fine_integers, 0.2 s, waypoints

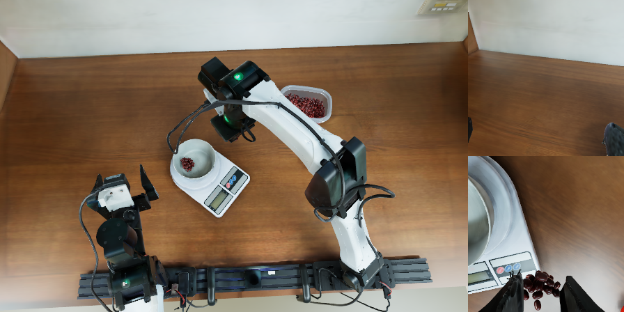R 353 42 152, 10 7 -99, 57 -82 0, 21. L 236 308 186, 96 25 -11, 25 -97 0, 95. Camera -15 51 864, 39 -1 -92, -4 -100 0
35289,4222,15191,-29588,-9343,-1736,2127,23628,30778,18559,-22074,-2825,-19714,9520

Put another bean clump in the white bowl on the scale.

34060,6567,14654,-29352,-9965,-1704,1931,23627,30776,18546,-22079,-2809,-19690,9520
